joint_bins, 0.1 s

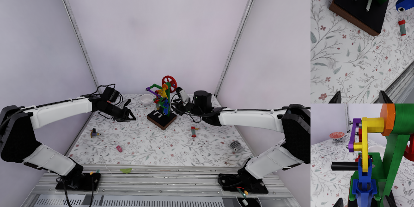R joints 42 86 50 21 -9 -2, 346 -86 238, 65 71 -25, 74 -67 1, 46. L joints -28 84 62 -37 27 -21, 280 163 169, 20 -63 -75, -32 -77 55, 45. Camera -176 4 666, 77 2 -64, 1 -100 -2

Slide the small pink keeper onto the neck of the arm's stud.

128 128 128 128 128 128 127 125 129 129 117 121 137 106
